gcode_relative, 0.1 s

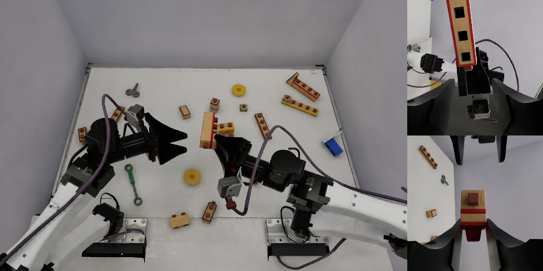R 172 -26 321, 42 90 -8, 32 -7 94, 31. L 166 76 341, 43 -89 -17, 22 -8 97, 53. Camera -167 21 965, 49 -1 -87, 0 -100 1

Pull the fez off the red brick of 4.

T1 G91 G1 X-1.2 Y0.8 Z0.0 A0.0 B0.0 C0.2 S0.0
T2 G91 G1 X1.4 Y-1.8 Z0.0 A0.0 B-0.4 C0.1 S53.4
